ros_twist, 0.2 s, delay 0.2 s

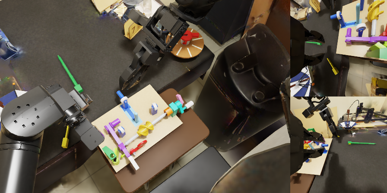R 461 31 105, -4 71 -70, 2 -70 -71, 22. L 498 191 65, 33 -11 -94, -7 99 -14, 43. Camera 134 182 787, 35 -24 -91, -58 -82 0

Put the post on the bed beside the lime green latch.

right_twist: {linear: {x: 0.000, y: 0.000, z: 0.000}, angular: {x: 0.00, y: 0.00, z: 0.00}}
right_gripper: {position: 0.022}
left_twist: {linear: {x: 0.112, y: -0.049, z: -0.040}, angular: {x: 0.13, y: -0.12, z: -0.06}}
left_gripper: {position: 0.044}
